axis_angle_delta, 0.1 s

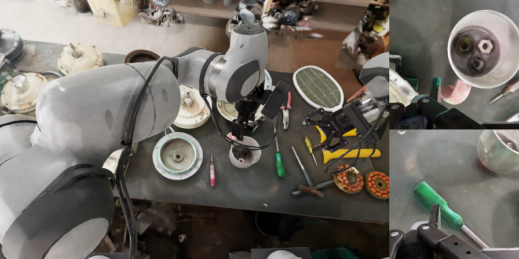R 412 -397 158, -23 68 -69, 78 56 29, 84. L 438 -185 195, -27 -17 -95, -82 56 13, 87. Camera 131 9 859, 42 -3 -91, -2 -100 3

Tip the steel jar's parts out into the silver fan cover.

right gripper: 8.3
left position: 0.2 -0.6 -0.9; rotation: -0.69 -0.13 0.71 0.5; gripper: 5.7
